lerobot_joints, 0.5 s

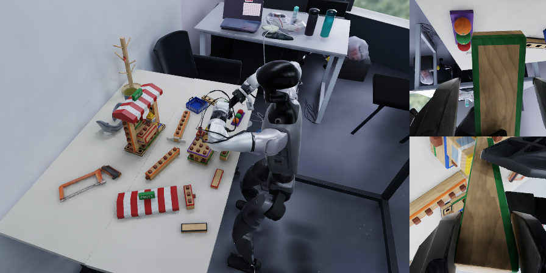R joints 23 -91 -35 -39 -29 -29 22, 236 -124 175, 56 57 -60, -6 75 65, 32. L joints -101 40 -69 -13 98 -52 11, 240 -95 153, 6 -69 -72, 100 0 9, 49. Camera 13 864 972, 23 -68 -70, -95 -31 0
{"right_j1.pos": 22.9, "right_j2.pos": -90.9, "right_j3.pos": -35.5, "right_j4.pos": -38.6, "right_j5.pos": -29.3, "right_j6.pos": -29.0, "right_j7.pos": 22.3, "right_grip.pos": 39, "left_j1.pos": -101.5, "left_j2.pos": 39.6, "left_j3.pos": -68.8, "left_j4.pos": -12.9, "left_j5.pos": 97.9, "left_j6.pos": -51.8, "left_j7.pos": 11.4, "left_grip.pos": 60}

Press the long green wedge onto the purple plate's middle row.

{"right_j1.pos": 22.9, "right_j2.pos": -90.9, "right_j3.pos": -35.5, "right_j4.pos": -38.6, "right_j5.pos": -29.3, "right_j6.pos": -28.9, "right_j7.pos": 22.3, "right_grip.pos": 20, "left_j1.pos": -101.6, "left_j2.pos": 39.7, "left_j3.pos": -69.3, "left_j4.pos": -12.9, "left_j5.pos": 97.3, "left_j6.pos": -51.3, "left_j7.pos": 11.2, "left_grip.pos": 24}
